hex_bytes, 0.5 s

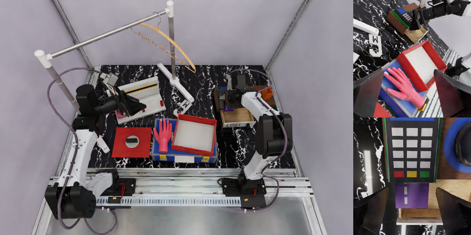R 280 863 572, -2 86 51, 100 -2 8, 75. L -154 648 446, 84 13 52, 51 -53 -68, 78. Camera 947, 0 86 50, 100 0 0

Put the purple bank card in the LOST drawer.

7DA7FD7F5800800800923800800800800800800187
